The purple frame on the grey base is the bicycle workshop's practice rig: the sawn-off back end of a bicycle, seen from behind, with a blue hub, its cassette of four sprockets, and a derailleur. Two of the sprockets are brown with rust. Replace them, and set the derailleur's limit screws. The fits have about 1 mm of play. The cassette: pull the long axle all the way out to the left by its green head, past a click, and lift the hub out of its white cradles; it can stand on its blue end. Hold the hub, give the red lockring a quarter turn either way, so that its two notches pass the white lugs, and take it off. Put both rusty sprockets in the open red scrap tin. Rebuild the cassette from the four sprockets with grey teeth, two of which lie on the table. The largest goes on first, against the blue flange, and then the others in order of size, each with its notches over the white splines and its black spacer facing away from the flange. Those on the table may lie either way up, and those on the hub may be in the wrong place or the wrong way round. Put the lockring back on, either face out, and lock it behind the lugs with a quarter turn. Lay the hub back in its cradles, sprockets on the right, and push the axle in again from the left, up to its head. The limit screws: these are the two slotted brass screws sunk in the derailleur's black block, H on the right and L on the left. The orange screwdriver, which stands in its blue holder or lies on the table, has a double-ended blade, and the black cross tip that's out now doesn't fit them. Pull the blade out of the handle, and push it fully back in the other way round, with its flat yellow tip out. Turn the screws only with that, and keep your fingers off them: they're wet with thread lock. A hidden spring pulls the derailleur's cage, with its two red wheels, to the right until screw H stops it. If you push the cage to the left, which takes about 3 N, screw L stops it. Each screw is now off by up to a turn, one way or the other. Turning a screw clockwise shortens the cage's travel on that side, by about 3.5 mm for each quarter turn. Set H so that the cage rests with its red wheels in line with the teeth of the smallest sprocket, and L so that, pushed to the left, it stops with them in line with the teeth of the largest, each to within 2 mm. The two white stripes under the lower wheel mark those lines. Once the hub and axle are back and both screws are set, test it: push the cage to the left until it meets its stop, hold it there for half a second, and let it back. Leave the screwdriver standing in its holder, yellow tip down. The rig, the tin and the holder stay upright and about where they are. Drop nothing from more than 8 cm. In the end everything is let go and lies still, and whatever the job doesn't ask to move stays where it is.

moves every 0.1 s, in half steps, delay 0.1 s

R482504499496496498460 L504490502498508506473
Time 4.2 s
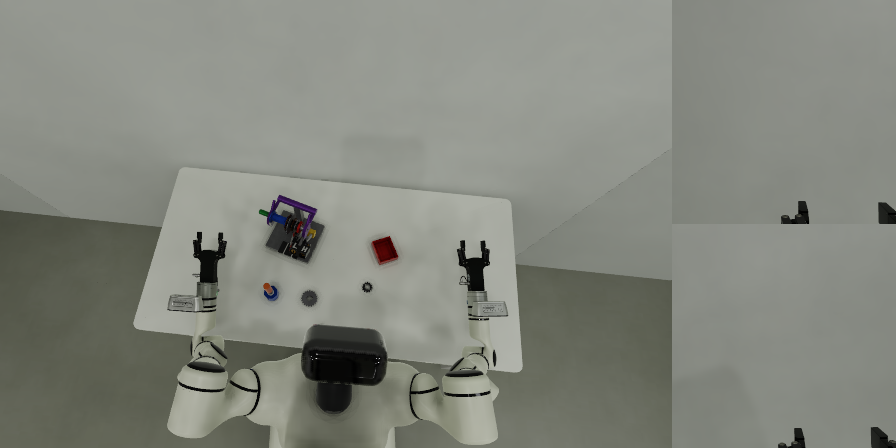C569 R608777344497478598598517506060e585751247 L413768344501465594598483493060e429750252

R464508498494494494460 L508478504499516512474
R428522494485488489460 L514460503495532524483
R399530492479482487471 L522446507492546533500
R381534489477480485484 L516436507493548545500
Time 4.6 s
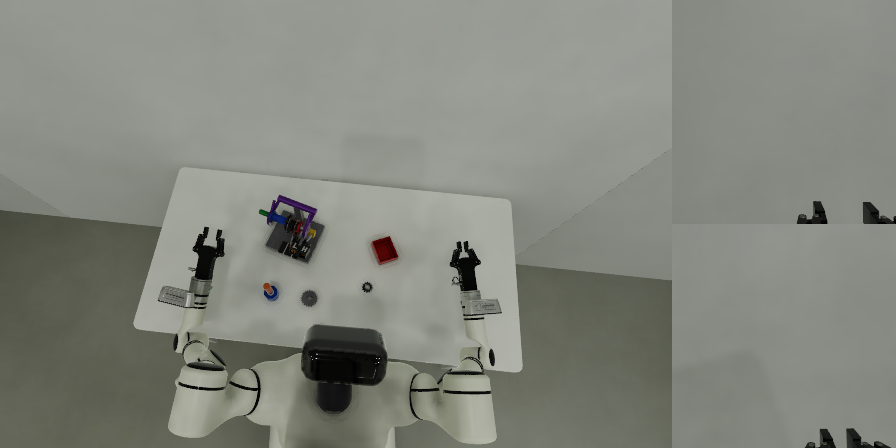C569 R595780343487488598598511514002e576754238 L417759345527469591595496470034e424748250

R375536489477480483500 L520440507493552548500
R373536489477478481500 L523452509491550553500
R377536485475478483500 L523458513489548557500
R379536487475478483500 L525472513489544561500
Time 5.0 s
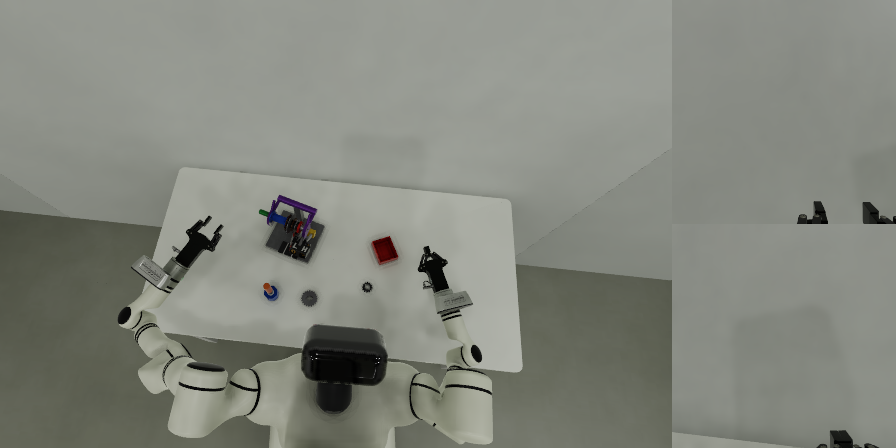C569 R568787342471507595596503529000e569754226 L423751347565493575575523438034e408738254

R375534487475478481500 L521476515492540563500
R377534489477478481500 L523490515494532564500
R377532489477476481500e560490491 L523496515496528568500
R379532491477478479500e605488518 L523512513500520570500
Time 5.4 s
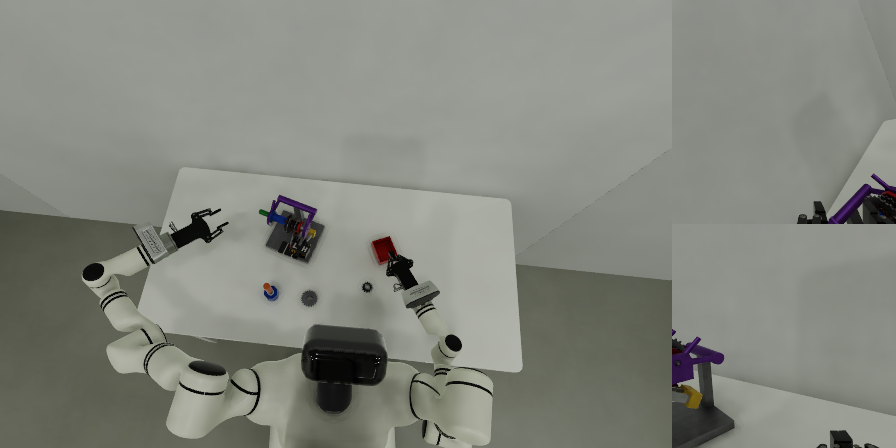C569 R542795340457528586590501544000e570752221 L428749349577531556540545420034e399726262

R377530489481474477500 L523514517504516570500
R375524493485472475500 L523532515508508572500
R367530494479472475500e421524551 L521538517514502571500
R359532494475474479500 L521558515522496567500
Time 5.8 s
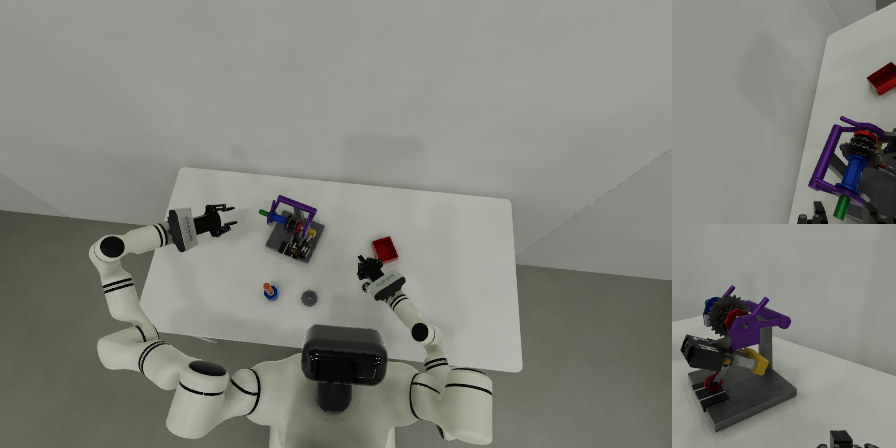C569 R521801337450545574582499557000e575753227 L433753352560560553511560421034e397724261

R364528496479472477500 L521572515526492567500
R372524495483472479500 L523584513529488558500
R382520495485474481500 L523584515533488552500
R412514497489480487500 L518566507524490537500
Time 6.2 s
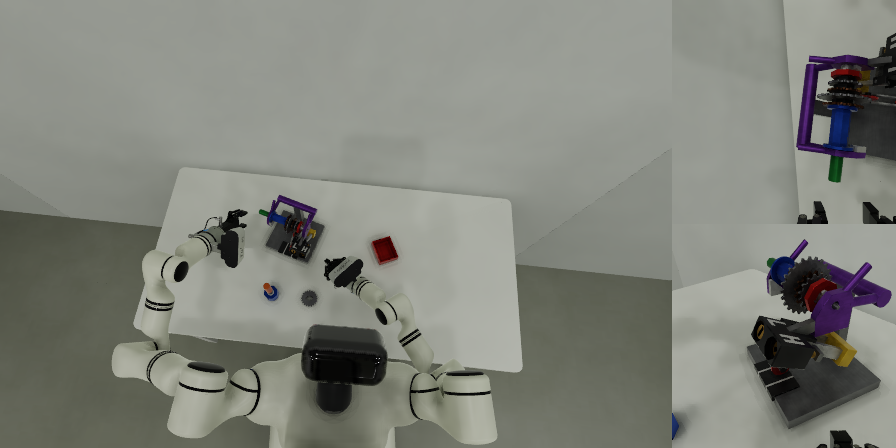C569 R492808335446565553571501570000e569754248 L437772356521567571481574435034e404735253

R440506499495486490500 L516540505517492521500
R472504498496494496500 L504518506511494509500
R490500499 L504508500
hold
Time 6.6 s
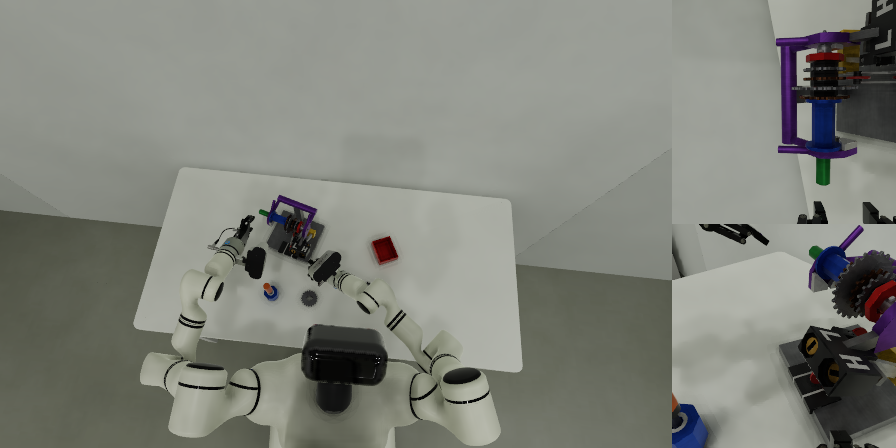C569 R484809335445568548566501575000e568752259 L440777356512563577476577440034e412743248

hold
hold
hold
R491508515 L509510510
R478516529502502500500 L517520521
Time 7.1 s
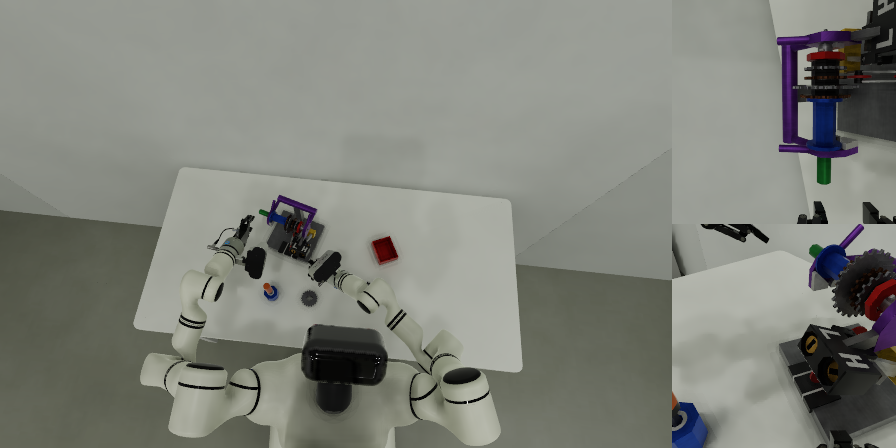C569 R484810336445568548566500575000e567751261 L440777357512563577476577440034e413744249

R466524540 L530534540
R460532542502500498500 L537544556
R472526530 L535542554
R481514513 L529534546500500498500
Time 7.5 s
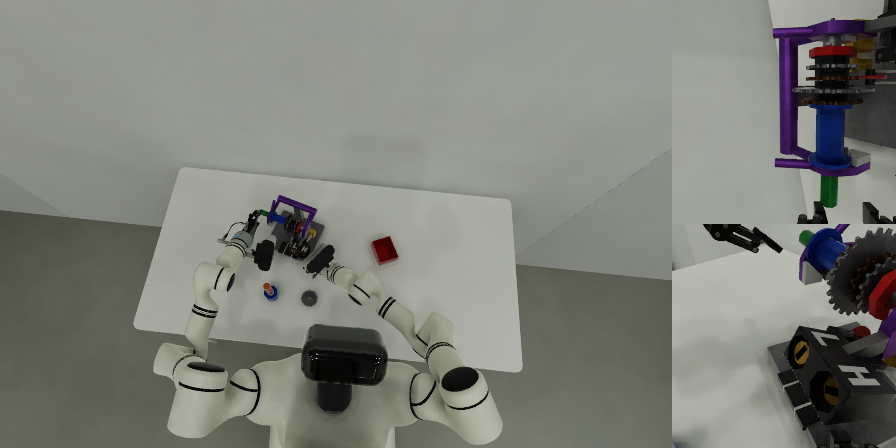C569 R479816344447569550568500573000e563747270 L445786366511563576476577440034e419745255

R490508503 L516520533
R494502498 L511510521
R496500498e507492514 L505502512
R496500498e507492514 L502500504e492494506
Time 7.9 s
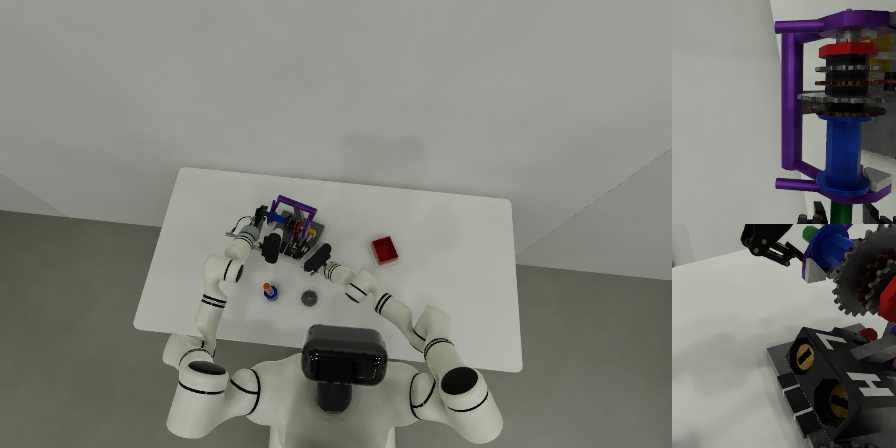C569 R477817344447569549568501573000e562745273 L447789371512564576477576440034e422746259

L500498502500500502466e490494505
L498498502500502502466
L500498502500502500478
L498502498500500500485
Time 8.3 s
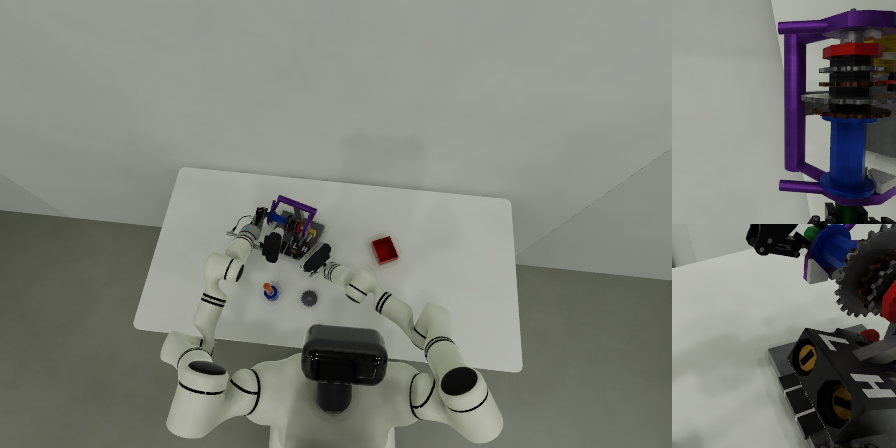C569 R478817345447568550568499574000e562744274 L447789371512563577477577440016e421745259

L498502500500500500485
L498502500500500500485
hold
hold
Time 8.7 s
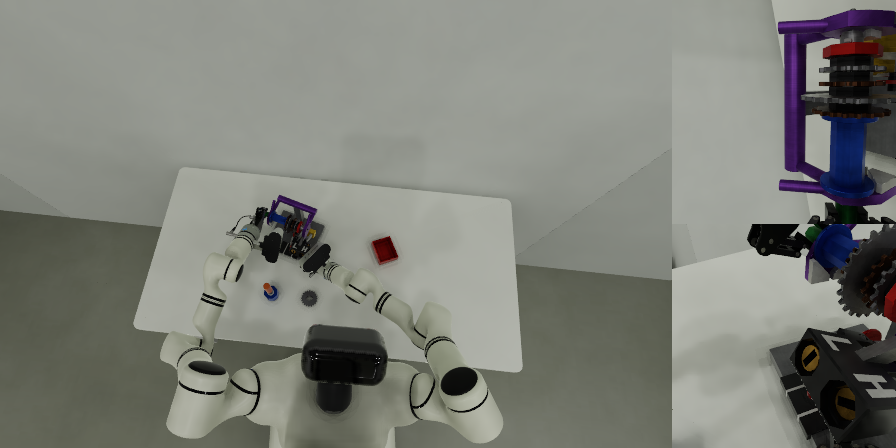C569 R477817344447569549568500574000e562744274 L447789371512563577477577440016e421745259

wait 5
R500504500
hold
hold
R496498496
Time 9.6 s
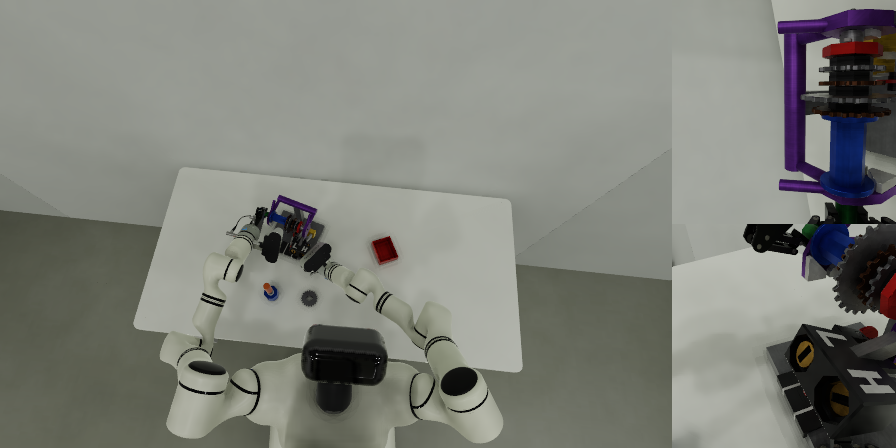C569 R478818345447569550568499573000e562744274 L447789371512563577477577440016e421745259

R498512496
R498516496
R500514498
R504514496
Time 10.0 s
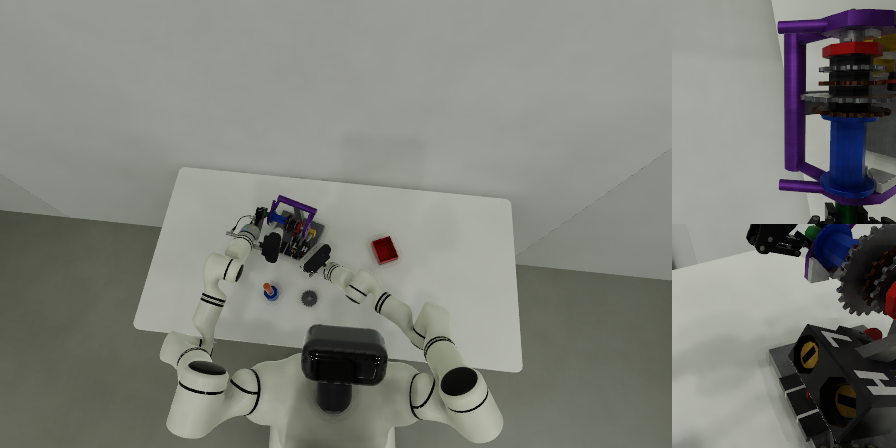C569 R476818345445567550567499574000e561744274 L447789371512563577477577440016e421745259

R508514494
R510514493
R510514493
R510516493
R510518493
R510518493
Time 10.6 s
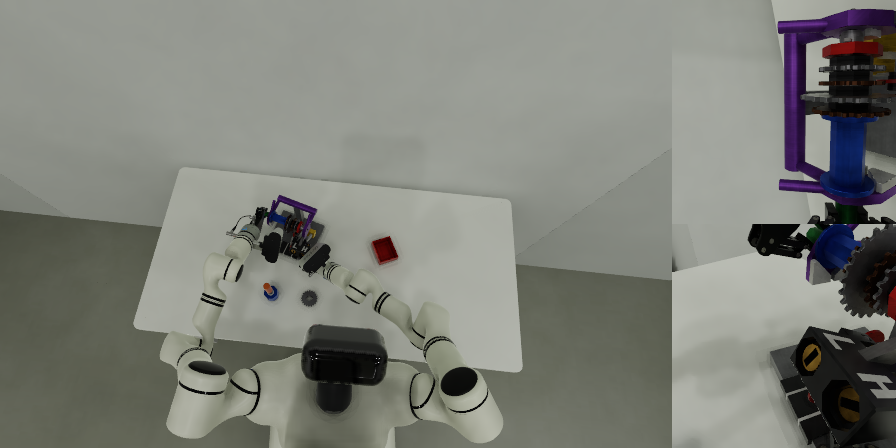C569 R476818345445567550567500574000e561744274 L447789371512563577477577440016e421745259

R510516493
R512516493
R512514493
R512514493
R512516493
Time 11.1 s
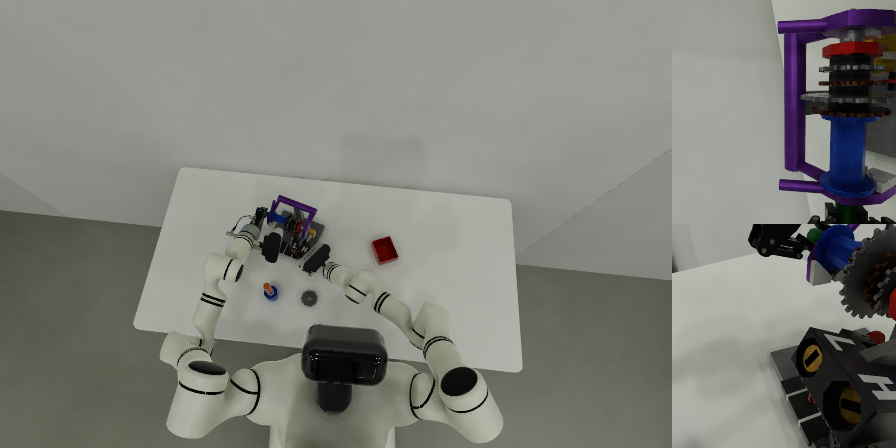C569 R476818345445567550567500574000e561744274 L447789371512563577477577440016e421745259

R512518493
R512520493
R512518493
R512516493
R514514491
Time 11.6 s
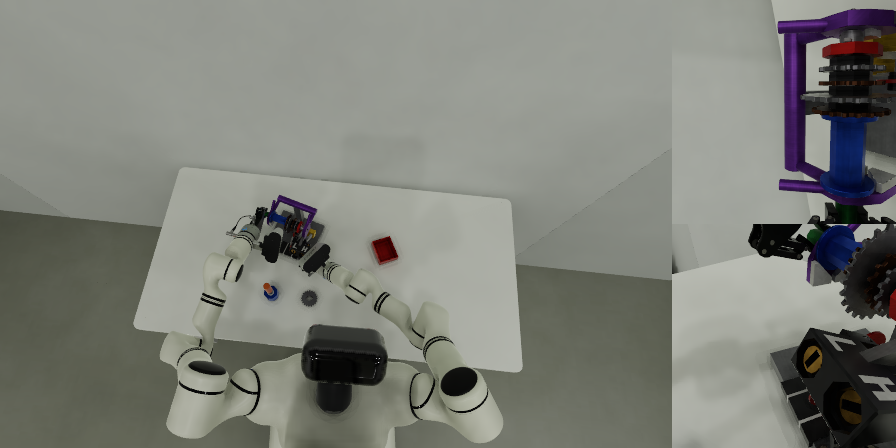C569 R476818346445566550567500574000e561744274 L447789371512563577477577441016e421745259

R514514491 L494500502
R512516493 L486500505
R512518495 L486500505
R512518495 L482500505
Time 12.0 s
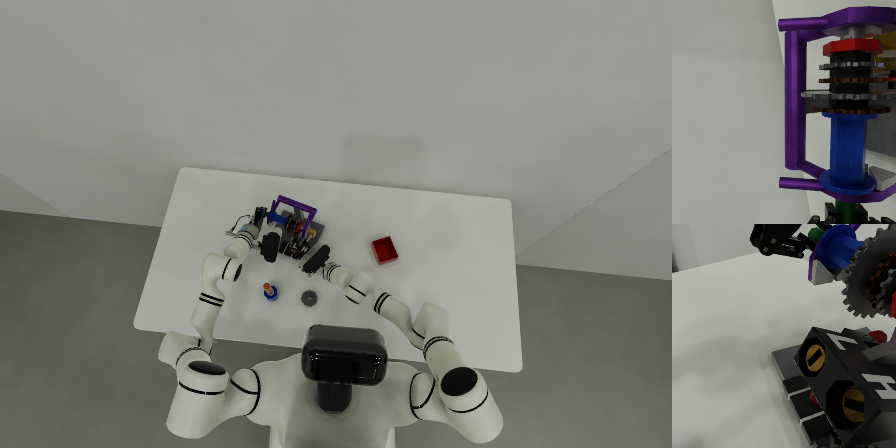C569 R476818345445566550567500574000e561744274 L446789372513563577477577441016e419744259

R514518495 L478502507
R514518495 L476502507
R514516495 L478500507
R514514493 L484500505
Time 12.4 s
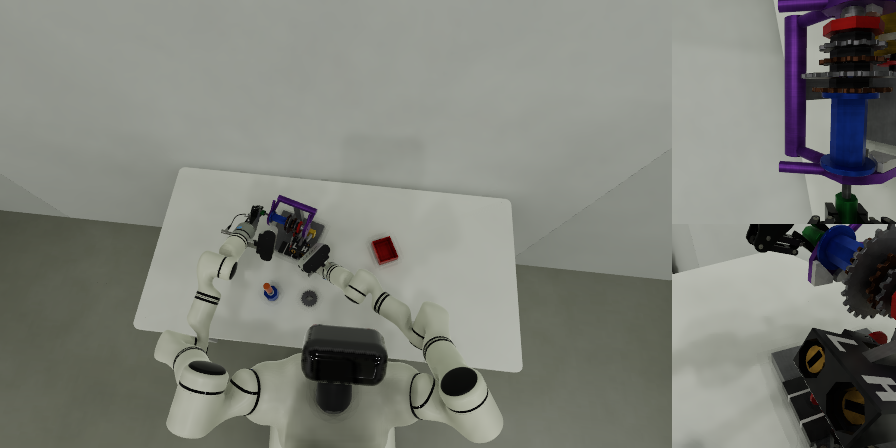C569 R475818345445566550567500574000e561744274 L443789373513563577477577441016e418743260

R514514493 L492500502
R514516495
R514518495
R514520495
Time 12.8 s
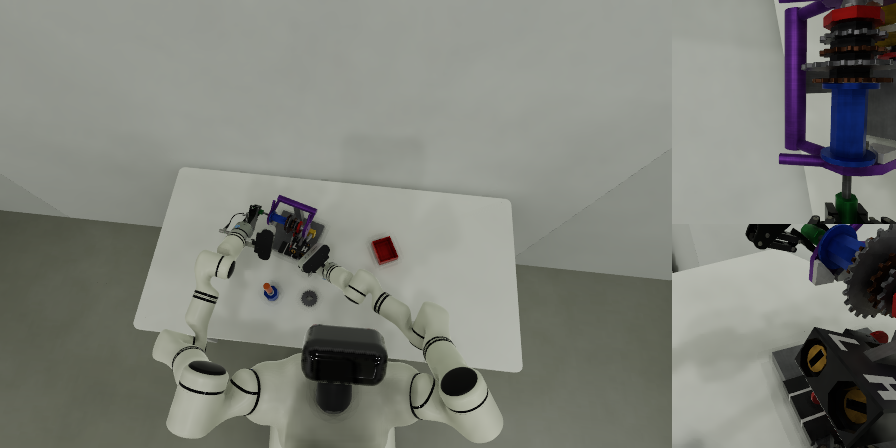C569 R475818345445567550567500574000e561744274 L442789373512563577477577441016e417743260

R514518495
R516516495
R516516495
R516518495
R514520495 L492500502498500502506
R514520495 L486500505
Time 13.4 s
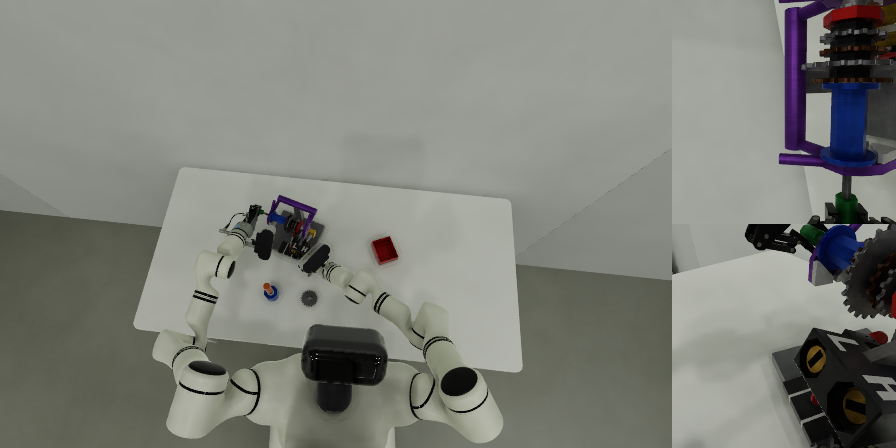C569 R475818345444566550567500574000e561744274 L442789373512563577477577440016e417742260

R516520495 L486500507
R516518493 L486500507
R516516493496502496500 L484498507
R516518493496502496500 L484498507
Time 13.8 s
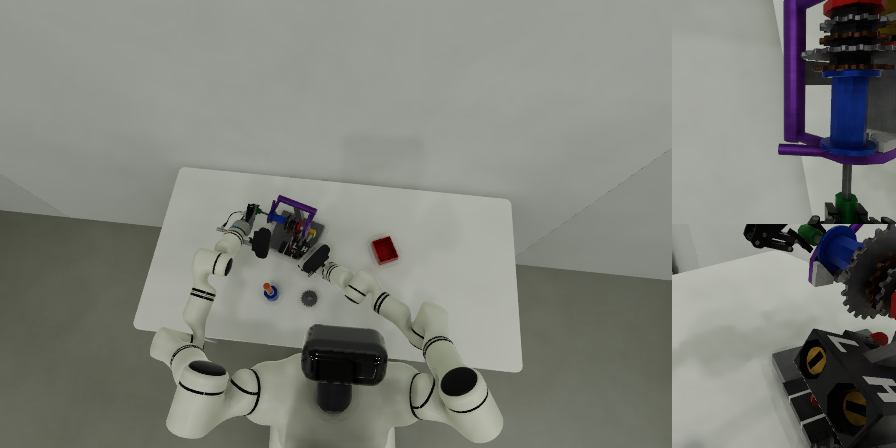C569 R475818345444566550567500574000e560744274 L439789374512564576477576440016e416741261

R516520495496502494500 L486498507
R516520495498502494500 L486498507
R516516495 L486498507
R516518493496502496500 L484498507
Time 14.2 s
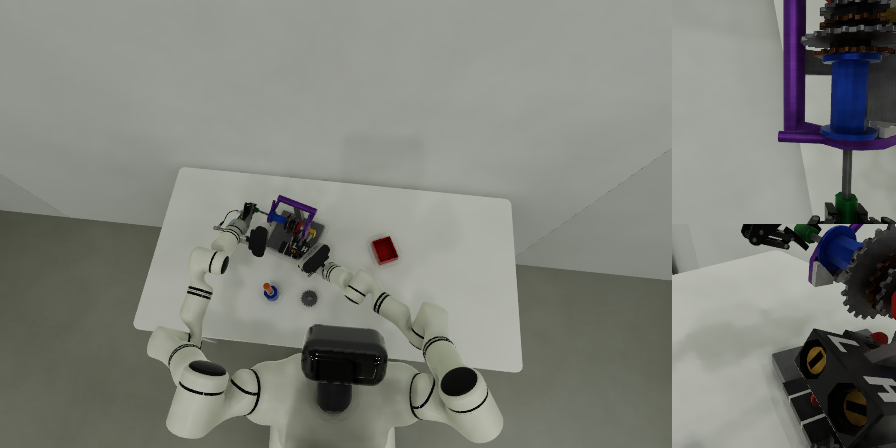C569 R475818345445566551567500574000e561744274 L437789375512564576477576440016e414740262

R516518493496502496500 L484498507
R516520495496500494500 L484498507
R516522495496500494500 L486498507
R516518495496502494500 L484498507
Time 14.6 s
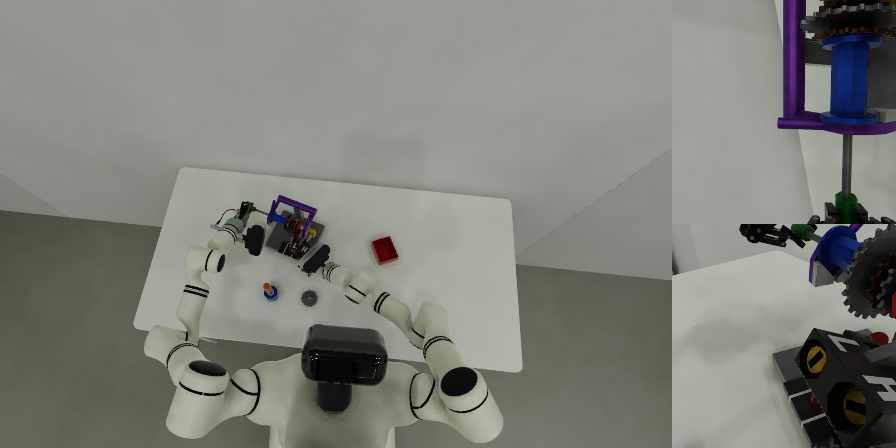C569 R475818345444566550567500574000e561744274 L434789376512564576477576440016e413739263

R518516493498502494500 L486498507
R518516493498502494500 L484498507
R516518495496502496500 L486498507
R516520495496504496500 L486496507
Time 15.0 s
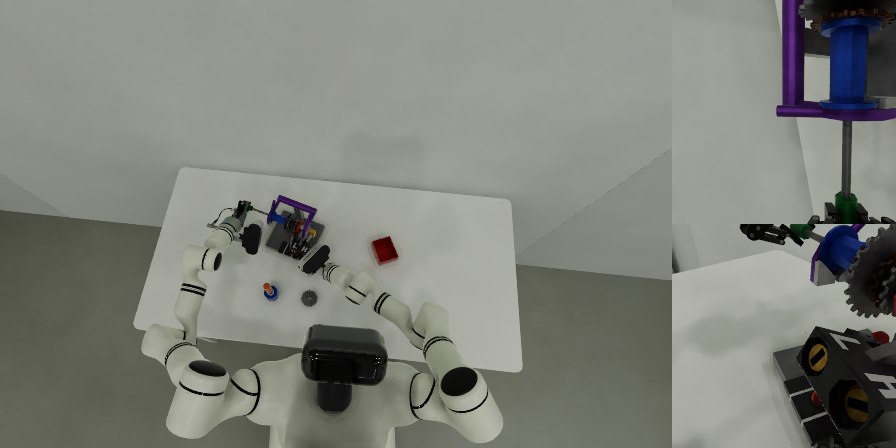C569 R475818345444566550567500575000e561744274 L432789377512564576477576440016e412738263

R516518495496502496500 L486496507
R516516495496502494500 L484496509
R516516495496502494500 L484496509
R516518495496502494500 L486496509
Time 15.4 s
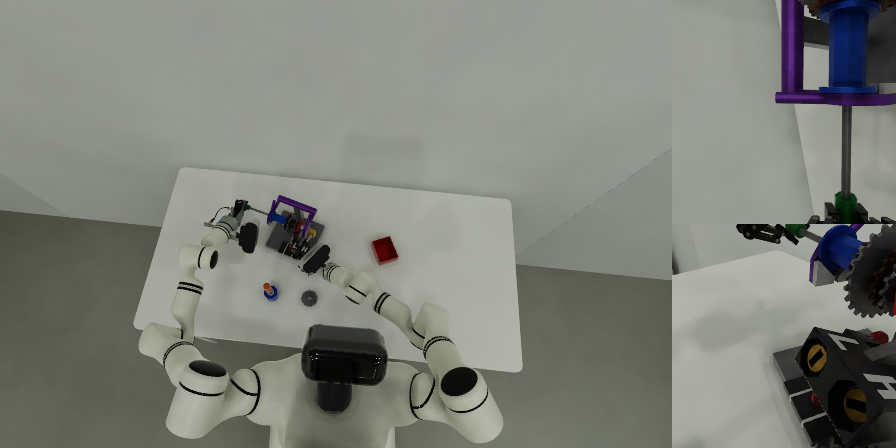C569 R475818345444566550567500574000e561744274 L430790378512564576477576439016e411737264

R516520497496502496500 L486496509
R516520497 L486496507
R516522495498502494500 L486494507
R516518495498502494500 L484496509
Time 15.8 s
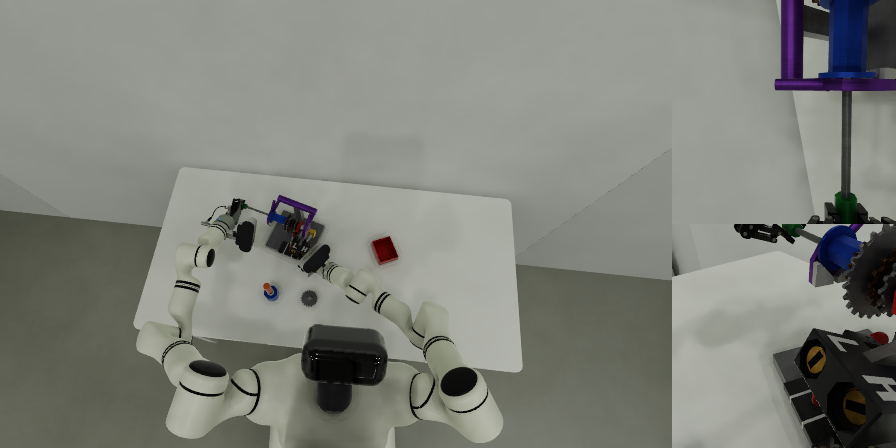C569 R475818345444566550567500575000e561744275 L427790378512564576477576439016e410736264

R518516495496502494500 L484496509
R518516495496502494500 L486494509
R518516495496502494500 L486494509
R516520495496502496500 L486494509
